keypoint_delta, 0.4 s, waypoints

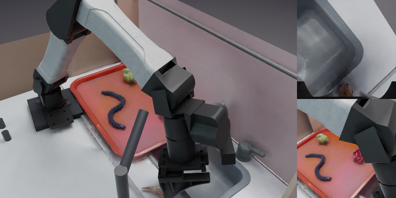R 42 533 349, 17 97 -20, -11 -18 -98, 49. Camera 557, 0 63 78, 100 0 0

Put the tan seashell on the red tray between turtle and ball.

R499501501500499493501501506
